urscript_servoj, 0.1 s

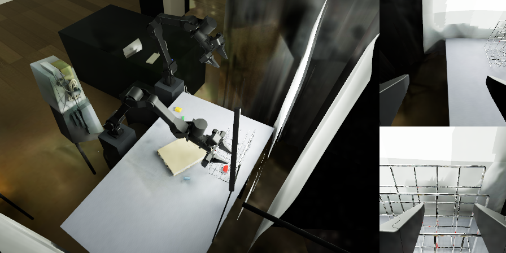R joints 12 126 80 32 8 2, 612 -149 127, 97 5 -25, 5 -100 1, 53. L joints 1 70 75 -44 1 1, 352 255 291, 78 0 -63, 0 -100 0, 86. Camera 787 -735 1033, -35 54 -76, 84 53 0
servoj([0.2019, 2.2033, 1.3946, 0.5515, 0.1469, 0.0311]) # right
rq_move(99) # right
servoj([0.0174, 1.2133, 1.3049, -0.7746, 0.0130, 0.0141]) # left
rq_move(0) # left

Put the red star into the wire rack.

servoj([0.2033, 2.1635, 1.3637, 0.5340, 0.1483, 0.0323]) # right
rq_move(0) # right
